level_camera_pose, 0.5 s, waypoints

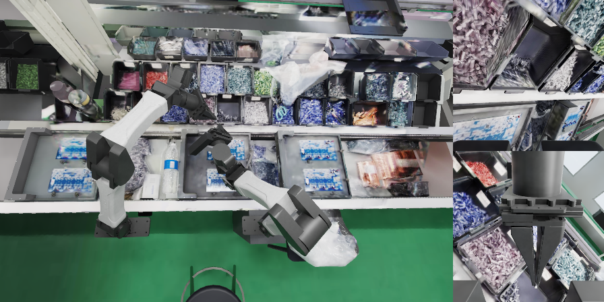R 12 719 327, -30 21 93, 65 -68 36, 24. L -6 708 365, 67 73 15, 65 -67 35, 1. Camera 956, 6 95 31, 100 -6 0
R503680332470521593565432536024 L499677341567573515565433535001

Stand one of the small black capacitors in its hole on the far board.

R502678337469518593566433535024 L499677341567573515565433535000
